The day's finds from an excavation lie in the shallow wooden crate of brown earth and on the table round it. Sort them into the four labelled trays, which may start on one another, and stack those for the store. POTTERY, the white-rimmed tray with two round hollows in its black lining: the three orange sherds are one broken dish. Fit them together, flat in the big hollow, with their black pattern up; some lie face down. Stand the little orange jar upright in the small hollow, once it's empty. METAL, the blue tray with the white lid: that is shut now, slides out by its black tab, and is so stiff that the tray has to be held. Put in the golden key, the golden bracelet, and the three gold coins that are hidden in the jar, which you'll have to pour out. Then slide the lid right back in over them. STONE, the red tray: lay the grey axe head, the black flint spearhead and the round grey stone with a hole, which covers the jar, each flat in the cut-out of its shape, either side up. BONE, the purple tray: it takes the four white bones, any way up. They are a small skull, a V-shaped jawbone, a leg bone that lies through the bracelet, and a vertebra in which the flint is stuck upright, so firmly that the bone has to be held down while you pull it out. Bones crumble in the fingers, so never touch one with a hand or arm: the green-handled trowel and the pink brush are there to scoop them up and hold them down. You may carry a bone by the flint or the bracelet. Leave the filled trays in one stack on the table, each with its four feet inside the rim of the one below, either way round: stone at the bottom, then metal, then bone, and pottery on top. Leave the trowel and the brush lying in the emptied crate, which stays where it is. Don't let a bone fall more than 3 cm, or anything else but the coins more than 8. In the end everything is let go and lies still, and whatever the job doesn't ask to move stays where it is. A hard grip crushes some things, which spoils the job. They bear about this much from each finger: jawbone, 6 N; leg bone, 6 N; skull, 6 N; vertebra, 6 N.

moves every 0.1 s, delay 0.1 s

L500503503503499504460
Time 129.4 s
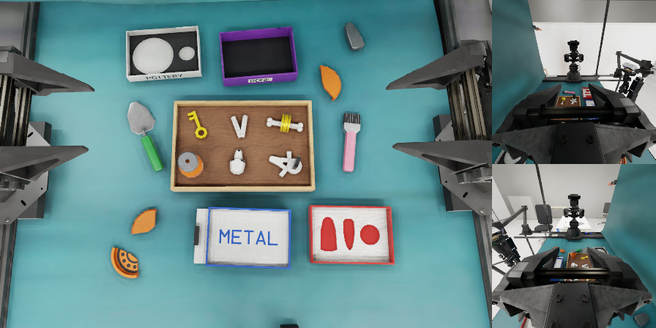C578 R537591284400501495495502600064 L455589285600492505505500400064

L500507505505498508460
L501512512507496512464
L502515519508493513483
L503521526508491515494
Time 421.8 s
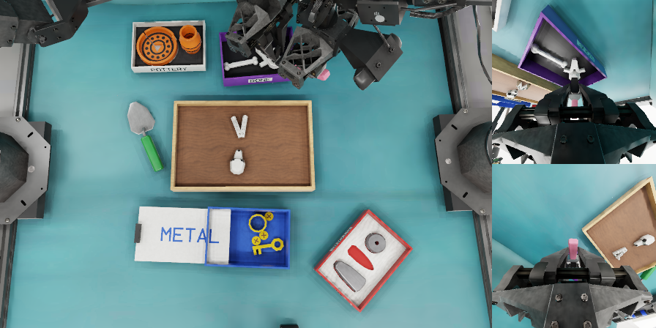C578 R529652323512599495434504425019 L511657335527592472566503575019

R502512501
R503511500
R504510499499500497490
R504509499499500497490
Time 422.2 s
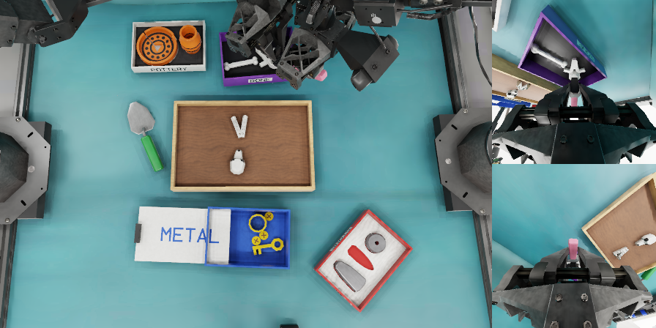C578 R529653323511599495434504425019 L511657335527592472566503575019

R504508499499500497490
R504509498499500497490
R504509499499500497490
R503506499
R503504499
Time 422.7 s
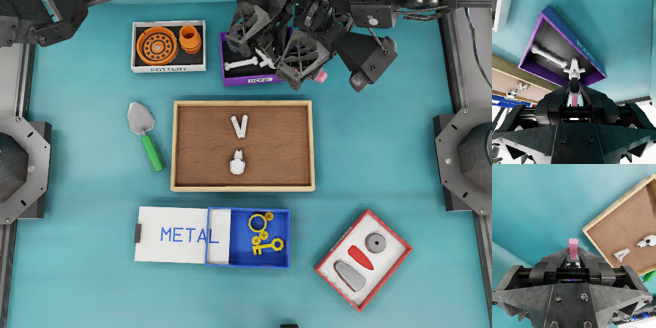C578 R529654323512599495434504425019 L511657335527592472566503575019

R502503499
R502503499
R502502499
R503503499
R503503499
R502502500
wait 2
L500499500
L499497501
L500495501
L500494500
L501490501
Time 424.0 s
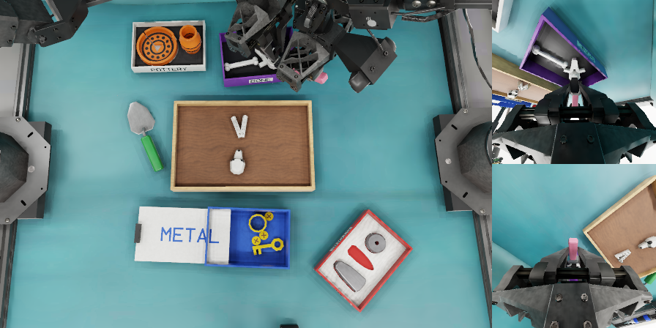C578 R530655323513599495434505425019 L511657335527592472566504575019

L501489501
L501486501
L502482501
L502480501
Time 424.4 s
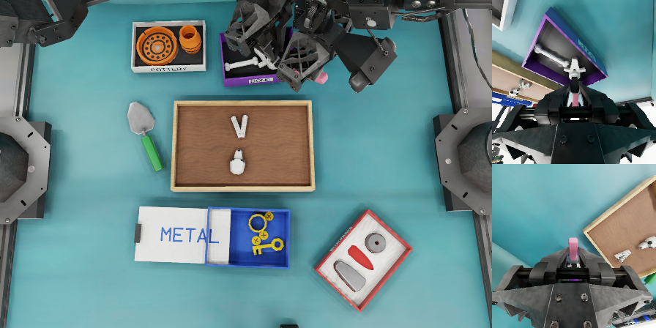C578 R530655323513599495434505425019 L510656334526592471566505575019

L502479501
L502481502
L502485502
L501487502
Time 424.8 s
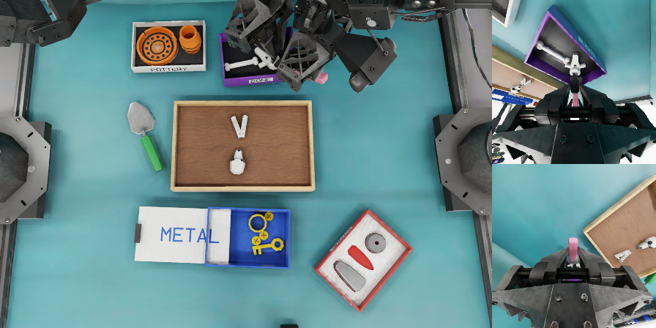C578 R530655323513599495434505425019 L511654334526592471566505575019

L502488502
L502488501
L502488501
L501491501
L500495501
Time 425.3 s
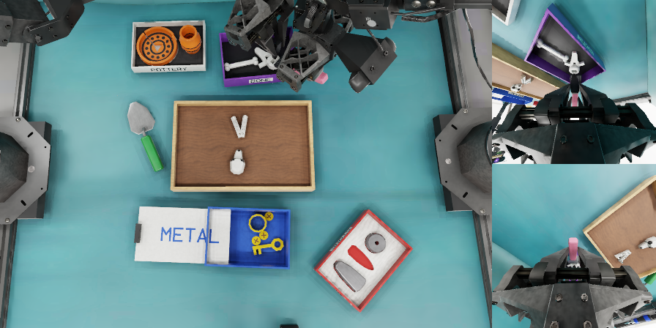C578 R530655323513599495434505425019 L511651334527592471566504575019

L501497501
L500501500
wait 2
R500498498 L500498499
R502496497 L500495499
R505491495 L500492495502504498490
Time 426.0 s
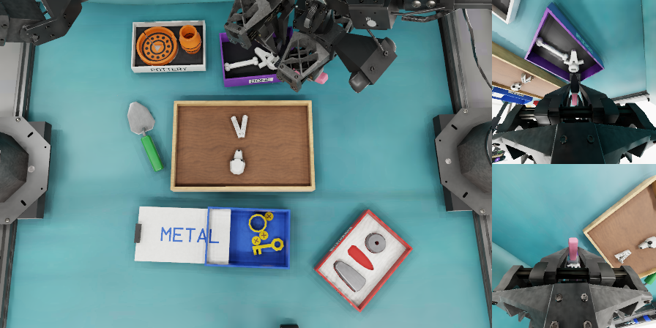C578 R530655323513599494434505425019 L511650335527592472566504575019

R508485493 L501487490503508496490
R517480490 L500489484505513494490
R525476489501502502490 L500495477506517494490
R530480488501503503490 L500497476505516494490
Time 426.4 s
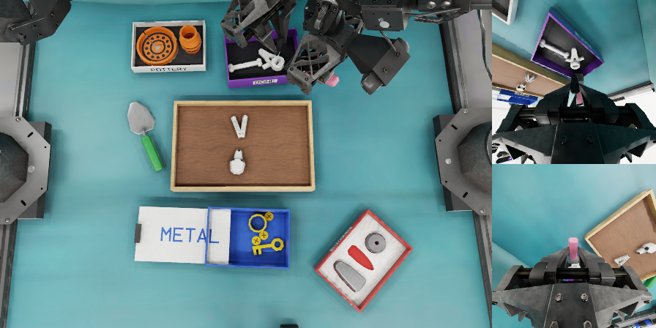C578 R535652320516598493434506425019 L511646332529592474574496568019

R534485489501503503490 L500499478505515494490
R535489490501503503490 L499501481504513495490
R535493490502503503490 L499501481505514495490
R535497488501502503490 L499501479505515494490
